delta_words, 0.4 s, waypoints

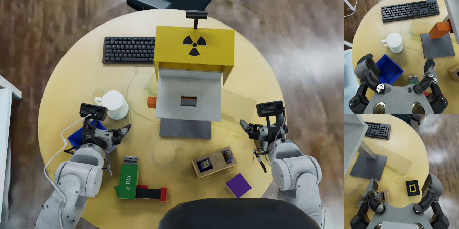R 285 834 283, -12 57 81, 99 -2 16, 120. L -202 829 265, 12 59 80, 99 2 -16, 120. Camera 1030, 0 94 33, 100 0 0

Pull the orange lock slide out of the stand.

L right 14 down 4 away 7 tipnear 3 cw 1 tipright 11 close 13
